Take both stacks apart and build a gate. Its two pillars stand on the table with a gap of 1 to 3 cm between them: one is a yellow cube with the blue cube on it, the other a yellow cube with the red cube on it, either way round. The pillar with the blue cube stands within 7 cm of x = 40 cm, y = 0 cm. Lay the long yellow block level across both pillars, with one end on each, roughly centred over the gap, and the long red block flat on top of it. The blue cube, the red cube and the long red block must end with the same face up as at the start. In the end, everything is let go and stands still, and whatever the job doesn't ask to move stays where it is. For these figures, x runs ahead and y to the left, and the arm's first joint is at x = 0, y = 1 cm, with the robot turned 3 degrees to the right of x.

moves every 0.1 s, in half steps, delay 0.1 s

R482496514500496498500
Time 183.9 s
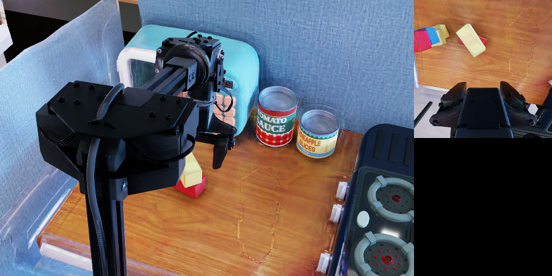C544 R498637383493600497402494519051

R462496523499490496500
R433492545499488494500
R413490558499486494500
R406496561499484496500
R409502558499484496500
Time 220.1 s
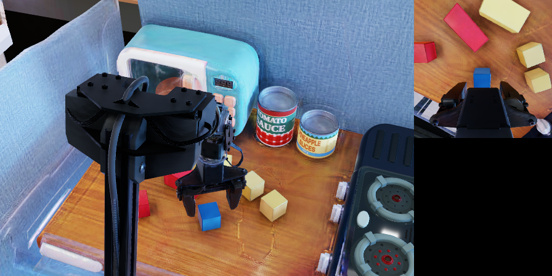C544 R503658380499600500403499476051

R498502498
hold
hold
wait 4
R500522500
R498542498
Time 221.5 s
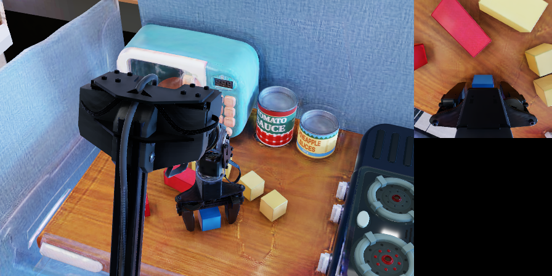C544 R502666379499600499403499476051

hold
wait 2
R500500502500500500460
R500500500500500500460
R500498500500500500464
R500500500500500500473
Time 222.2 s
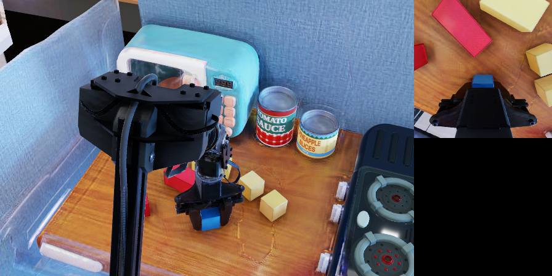C544 R502667379499600499403499476029

R500500500500500500473
R500500500500500500473
R507474505500494500490
R514450512500490500490
R538446534500476502490
R560446559504464503490
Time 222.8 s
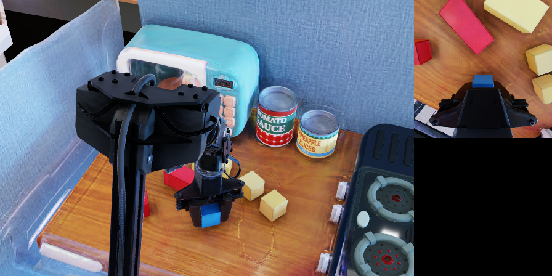C544 R504661382499600497406498465029

R571464565504464503490
R572480563502464502490
R550500544500472502490
R533512525500478502490
R515522510500488502490
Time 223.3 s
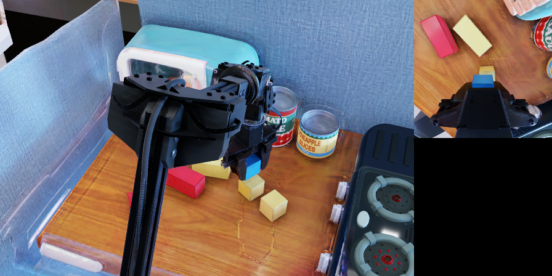C544 R518656395500600499422499437029

R507524505
R504520501
R502514500
R502506500
hold
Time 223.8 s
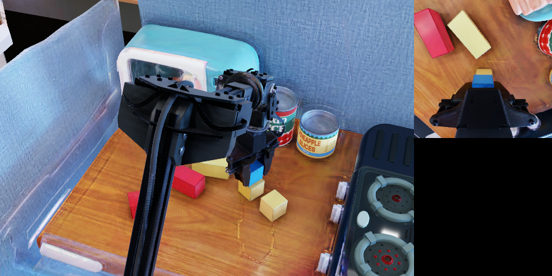C544 R518659395500600498422498437029

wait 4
R502502500502500500524
R502500500502500500524
R500500500500500500519
hold
hold
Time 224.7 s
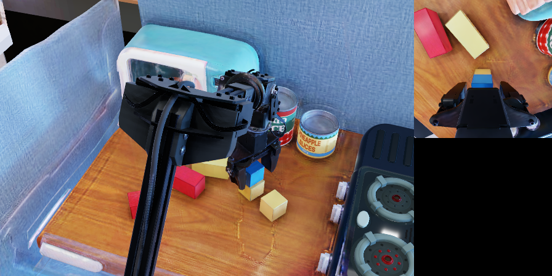C544 R519659395500600499422499437051

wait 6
R500472500
R500442500
R477428493500504500500
R456418494502508498500
R415458486504516499500
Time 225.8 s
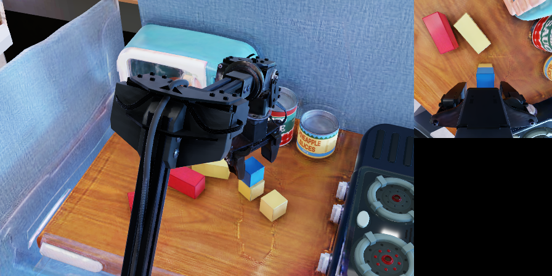C544 R514647393499600499418499443051

R378502478504522499500
R363524472503522496500
R365532470501520496500
R381538471498518498500
R397542473498520498500
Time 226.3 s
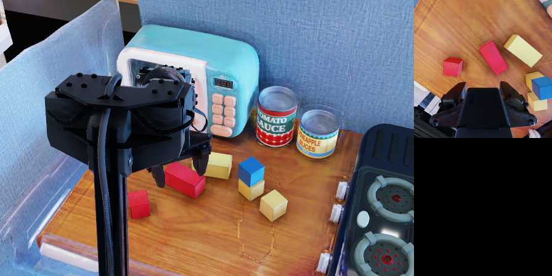C544 R483655387499600499406499467051

R430536480498518500500
R455528487498512500500
R479514495500506500500
R493508495
R496502497
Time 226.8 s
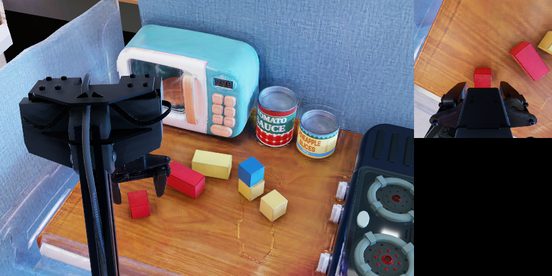C544 R475658385499600500403499475051

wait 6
R502522498
R502542500498500498500
R501544496
R501536494
R500518498
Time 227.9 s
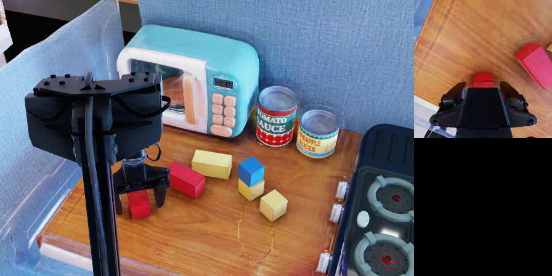C544 R475666385500600499403500474051

R502506498
hold
hold
R502498502500500500460
R500498502500500500460
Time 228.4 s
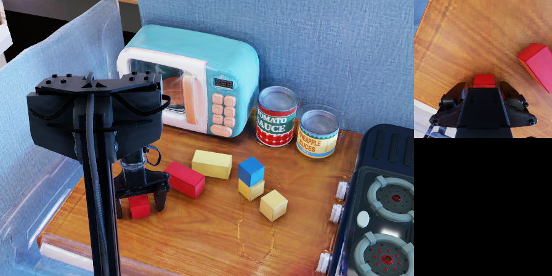C544 R475667385500600499403500474033

R500500500500500500464
R502500500500500500473
R502500500500500500473
R500500500500500500473
R512478504
R524456503502496500490
R552446503502488500490
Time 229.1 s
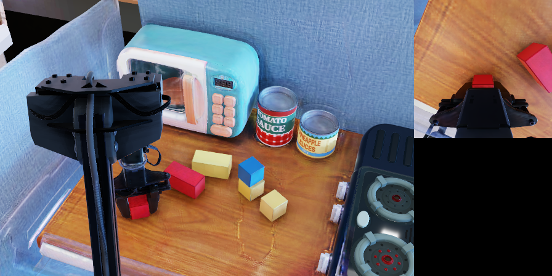C544 R476665384500600498404499472029

R582436506504484503490
R600440506504486503490
R606442507504488501490
R609454504504488501490
R611464502502486502490
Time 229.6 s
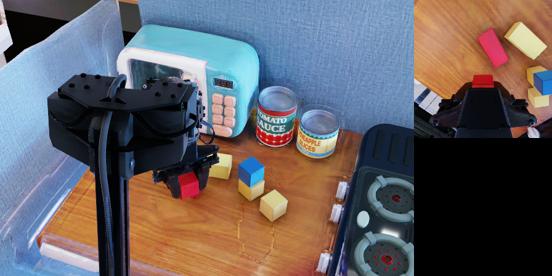C544 R499652385500600498411500454029

R617474501500488502490
R619482503502488502490
R603514503504488501490
R587542502506488501490
R547548499502488502490
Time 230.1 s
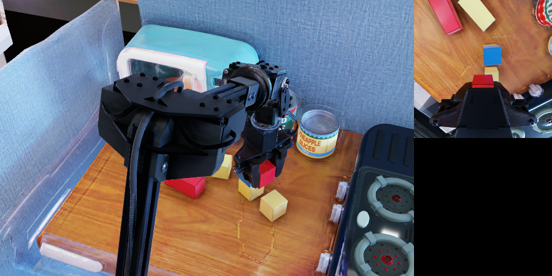C544 R525652385500600499420500440029

R517544494500492502490
R503532496
R500522500
R498518500
R498514500
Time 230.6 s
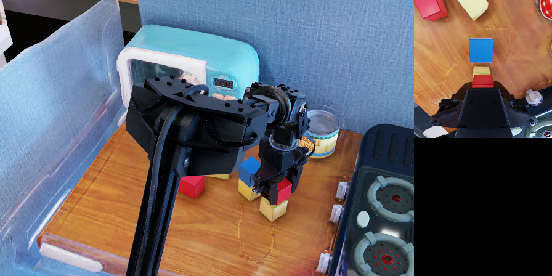C544 R527658385501600499422500438029

R498508500
hold
hold
hold
R498500502500500502524
R500500502500500502524
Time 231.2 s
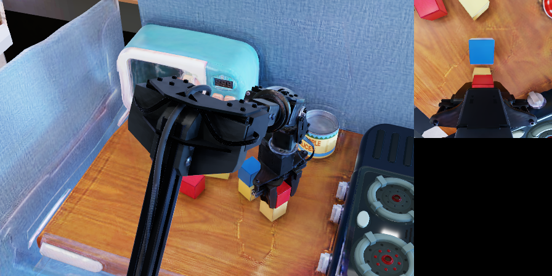C544 R527659385500600500422500438032

R500500500500500500519
hold
hold
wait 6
R500474502500500500495
R502446502502500500495
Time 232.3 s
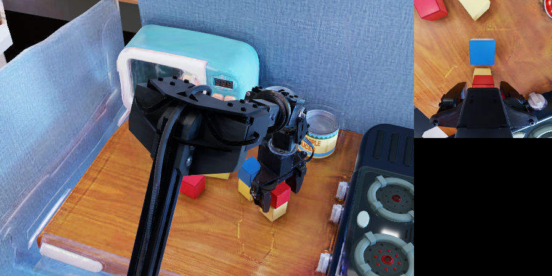C544 R527658384499600498422498438048

R474440529502480500500
R449440557504460499500
R422480578502448500500
R405512587498444502500
R416538579500442502500
